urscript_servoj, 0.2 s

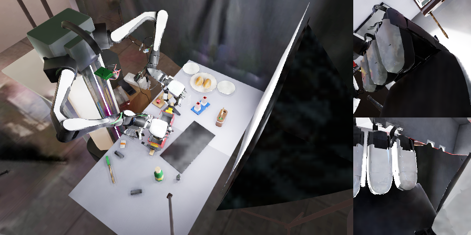R joints -33 -71 47 -107 -40 64, 391 -24 52, -13 65 -75, -99 -16 2, 82, tips 29 124 74, 30 14 81, 22 74 4, 40 70 -7, 51 71 -24. L joints 49 -52 32 -71 -67 98, 364 150 77, 15 -75 -65, 98 19 1, 19, tips 36 -92 81, 36 -45 82, 20 -70 21, 33 -71 6, 48 -69 -7. Camera 799 -554 1161, -28 49 -83, 87 50 0
servoj([-0.5695, -1.2370, 0.8210, -1.8674, -0.6983, 1.1088]) # right
rq_move(41) # right
set_thumb([0.029, 0.124, 0.074]) # right
set_index([0.030, 0.014, 0.081]) # right
set_middle([0.022, 0.074, 0.004]) # right
set_ring([0.040, 0.070, -0.007]) # right
set_little([0.051, 0.071, -0.024]) # right
servoj([0.8595, -0.9025, 0.5567, -1.2448, -1.1781, 1.7119]) # left
rq_move(207) # left
set_thumb([0.036, -0.092, 0.081]) # left
set_index([0.036, -0.045, 0.082]) # left
set_middle([0.020, -0.070, 0.021]) # left
set_ring([0.033, -0.071, 0.006]) # left
set_little([0.048, -0.069, -0.007]) # left

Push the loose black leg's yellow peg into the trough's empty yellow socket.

rq_move(154) # right
servoj([0.8489, -0.9193, 0.5610, -1.2560, -1.1863, 1.7255]) # left
rq_move(254) # left
